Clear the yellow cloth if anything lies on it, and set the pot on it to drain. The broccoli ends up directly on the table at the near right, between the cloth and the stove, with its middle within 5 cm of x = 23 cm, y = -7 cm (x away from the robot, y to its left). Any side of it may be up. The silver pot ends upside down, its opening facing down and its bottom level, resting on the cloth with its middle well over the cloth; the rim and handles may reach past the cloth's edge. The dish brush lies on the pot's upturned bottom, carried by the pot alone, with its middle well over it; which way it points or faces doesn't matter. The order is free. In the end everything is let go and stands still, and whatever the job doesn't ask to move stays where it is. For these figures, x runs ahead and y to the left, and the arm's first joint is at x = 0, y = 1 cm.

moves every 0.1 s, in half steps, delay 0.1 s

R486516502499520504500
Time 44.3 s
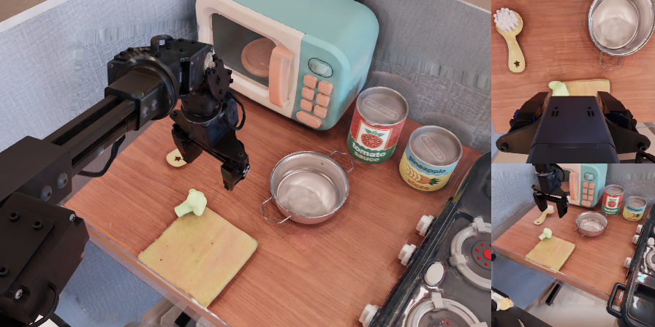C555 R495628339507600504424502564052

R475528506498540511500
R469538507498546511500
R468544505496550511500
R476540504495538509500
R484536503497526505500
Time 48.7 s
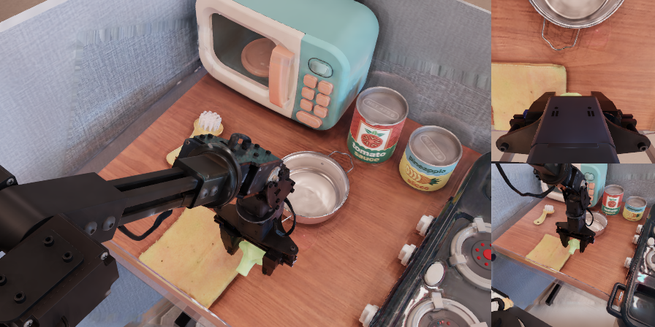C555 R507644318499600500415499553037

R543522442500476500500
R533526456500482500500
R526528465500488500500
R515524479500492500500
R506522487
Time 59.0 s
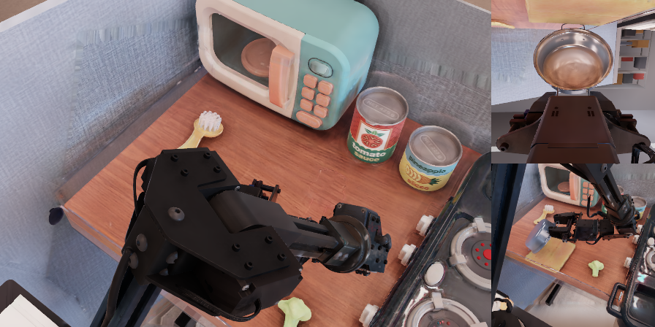C555 R494629324407512535535500594036

R538550487489504473500
R534552488489502471500
R529552491489502471500
R525554492489502473500
R515546491492502479500
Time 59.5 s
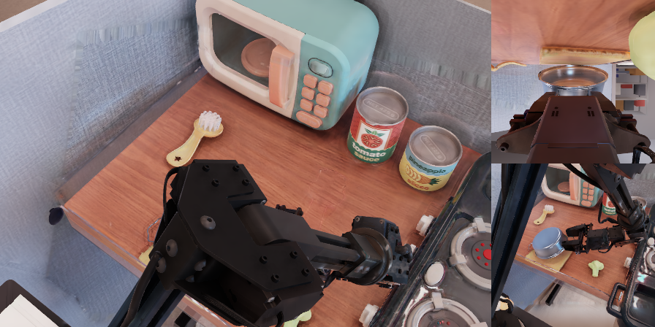C555 R500640322412533534535500593036

R509536492493502485500
R507522495494502491500
R506510497497502494500
R506506499
R508504499
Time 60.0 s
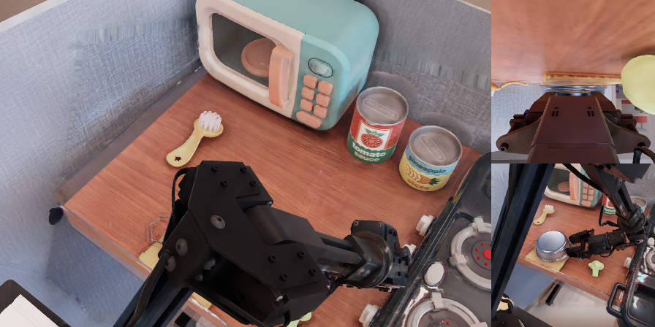C555 R502645321415542533536499593036

R508504499
R506504497
R504502497
R504502497
hold
hold
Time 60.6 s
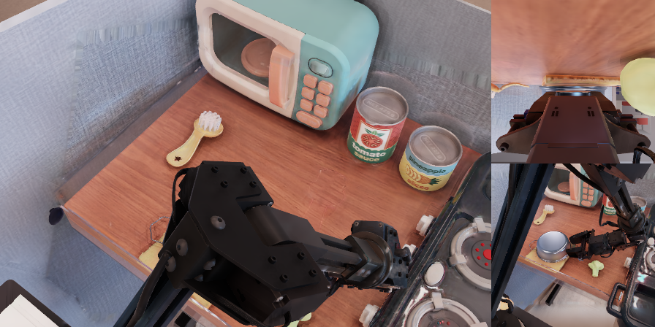C555 R502646321416543533536499593036

hold
hold
R500500500500500500516
R500500500500500500516
R500498500500498502510
hold
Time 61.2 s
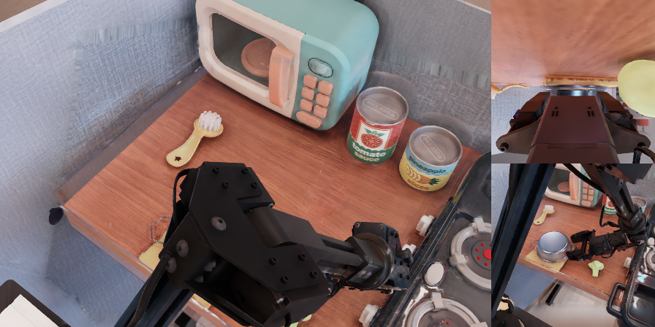C555 R503646321416544533536499593050

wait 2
R511474502501496496500
R521450506502490489500
R512450536504466465500
R495462566507442444500
R475472592512428437500
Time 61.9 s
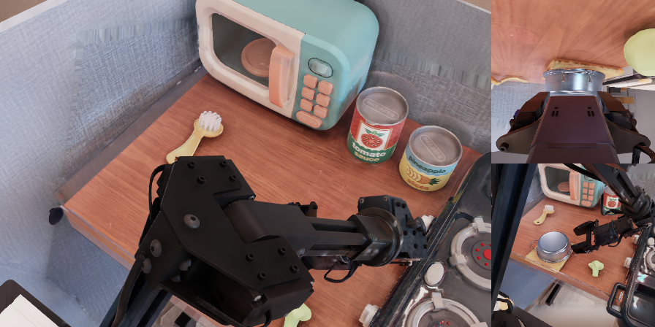C555 R506640323419555521522495598051

R467478603515424435500
R462486610517426436500
R457492617520426438500
R454498620524430441500
R452500620527434445500
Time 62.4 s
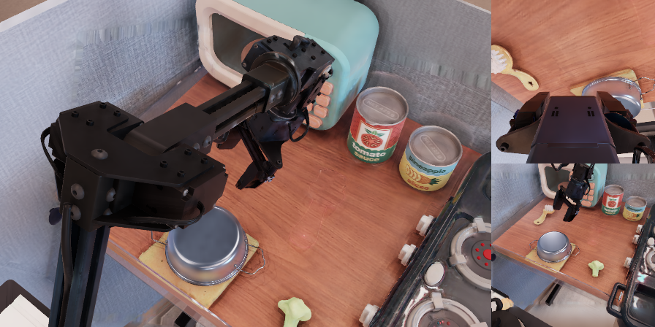C555 R500636348461591490455490589051

R455508605522446454500
R457512595520454462500
R469522566514468473500
R475530543509478484500
R485518521505488493500
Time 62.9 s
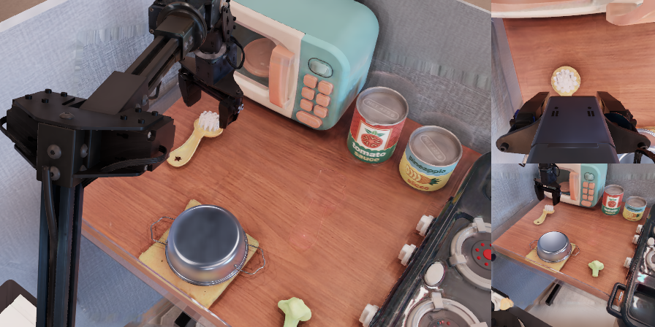C555 R492639370498600498423499563051

R491506508
R495496507
R497496507
R497498505
R496500503
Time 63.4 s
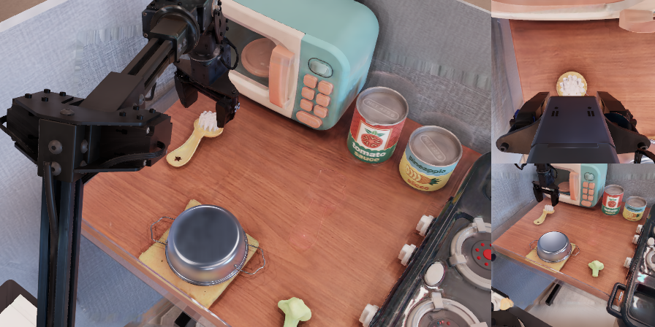C555 R491641371499600499421500561051

R496502501
hold
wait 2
R508520497498504500500
R513540494498510500500
R511548494498508500500
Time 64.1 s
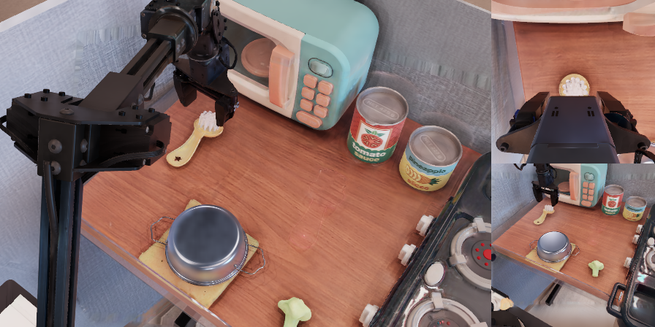C555 R491642372500600501421499561051

R509546492
R505536493
R505528495
R505516495
R503508493
